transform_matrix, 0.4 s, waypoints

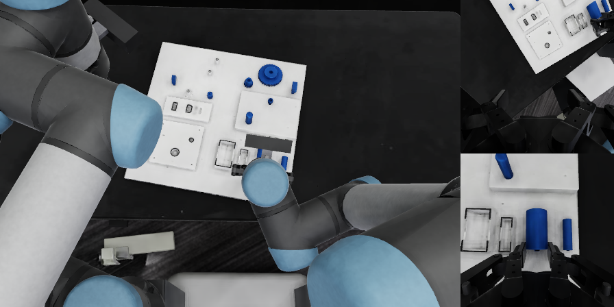R 299 -39 34, 37 -8 -93, -19 -98 1, 31. L 328 248 326, 1 -1 -100, -68 -74 0, 85. Camera -11 56 971, 36 -2 -93, -3 -100 1
right matrix: 0.911 -0.185 0.370 0.299 -0.168 -0.983 -0.080 -0.039 0.378 0.010 -0.926 0.034; gripper: 0.031
left matrix: 0.736 -0.677 0.006 0.328 -0.677 -0.736 -0.010 0.248 0.012 0.003 -1.000 0.326; gripper: 0.085

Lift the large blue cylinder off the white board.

right matrix: 0.910 -0.185 0.371 0.299 -0.168 -0.983 -0.078 -0.038 0.379 0.009 -0.925 0.101; gripper: 0.000
left matrix: 0.736 -0.677 0.006 0.328 -0.677 -0.736 -0.010 0.248 0.011 0.004 -1.000 0.326
